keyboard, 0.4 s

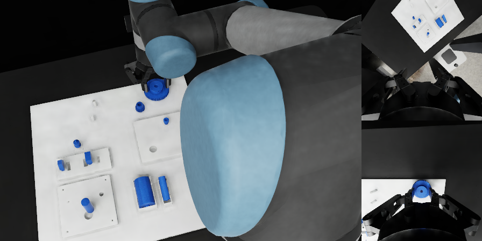R -55 718 527, 0 100 0, 97 0 25, 43. L -285 433 96, -2 100 0, 90 2 -44, 85. Camera 757, 1 86 51, 100 -1 0

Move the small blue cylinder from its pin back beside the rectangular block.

R> r16 x1
